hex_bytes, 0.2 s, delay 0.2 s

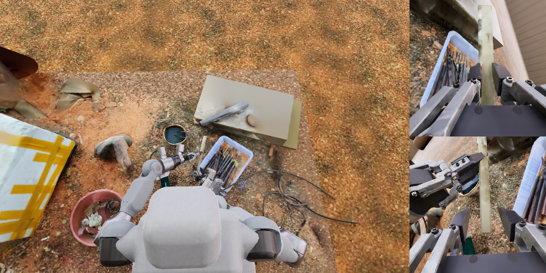R -20 1360 394, -30 56 77, 83 55 -8, 44. L 0 1346 478, 82 37 44, 52 -82 -26, 16. Camera 1569, 1 92 39, 100 -1 0

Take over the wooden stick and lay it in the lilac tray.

7F6807806800800800FFF805802801800800800FFF
